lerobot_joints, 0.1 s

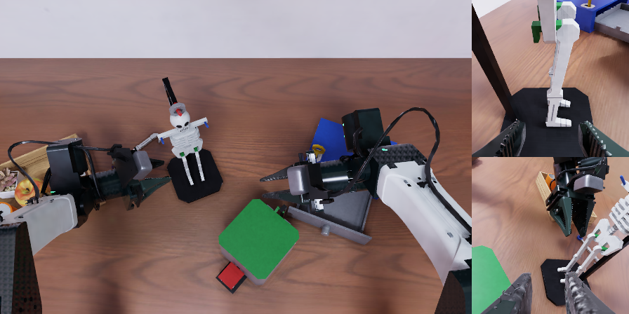R joints 7 100 68 -43 -74 -99, 316 -54 197, -3 96 -27, 90 15 42, 24. L joints 7 107 49 8 64 50, 389 155 103, 41 -84 -35, -91 -41 -7, 30. Camera 74 -4 803, 44 1 -90, 0 -100 -1
{"right_j1.pos": 7.3, "right_j2.pos": 100.1, "right_j3.pos": 67.9, "right_j4.pos": -42.6, "right_j5.pos": -73.6, "right_j6.pos": -99.3, "right_grip.pos": 25, "left_j1.pos": 6.9, "left_j2.pos": 106.7, "left_j3.pos": 48.7, "left_j4.pos": 7.9, "left_j5.pos": 64.1, "left_j6.pos": 50.3, "left_grip.pos": 32}

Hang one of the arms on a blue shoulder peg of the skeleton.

{"right_j1.pos": 7.3, "right_j2.pos": 100.1, "right_j3.pos": 67.9, "right_j4.pos": -42.6, "right_j5.pos": -73.6, "right_j6.pos": -99.3, "right_grip.pos": 26, "left_j1.pos": 8.5, "left_j2.pos": 105.2, "left_j3.pos": 55.7, "left_j4.pos": -5.8, "left_j5.pos": 59.2, "left_j6.pos": 58.3, "left_grip.pos": 32}
